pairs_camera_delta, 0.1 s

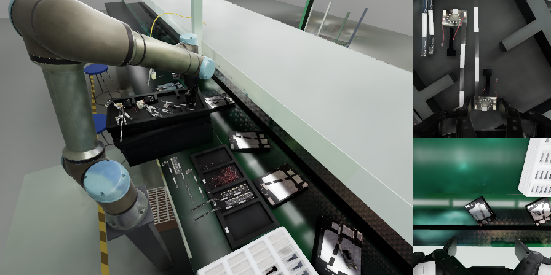R 405 444 -38, 44 48 76, -40 -65 64, 88. L -72 -184 991, 1 70 71, 25 -69 68, 46. Camera 830, 0 -70 -72

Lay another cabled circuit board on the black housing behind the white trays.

L: position x=+0 y=+2 z=+2 grip=-1
